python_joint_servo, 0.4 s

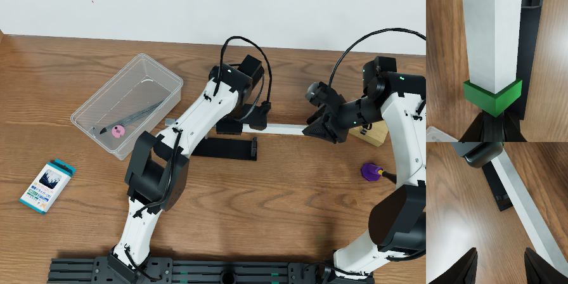R joints -5 102 94 -80 -38 -65, 340 -178 228, 9 62 -78, 88 -41 -22, 36. L joints -33 125 113 -72 -2 59, 382 16 139, 12 -3 -99, -99 2 -12, 14. Camera -23 57 933, 41 0 -91, 4 -100 2
right.servo_j([-0.085, 1.784, 1.632, -1.391, -0.671, -1.140])
right.gripper.move(0.036)
left.servo_j([-0.579, 2.175, 1.967, -1.259, -0.032, 1.033])
left.gripper.move(0.014)

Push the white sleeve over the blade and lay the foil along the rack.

left.servo_j([-0.577, 2.258, 1.959, -1.272, 0.064, 1.050])
left.gripper.move(0.000)
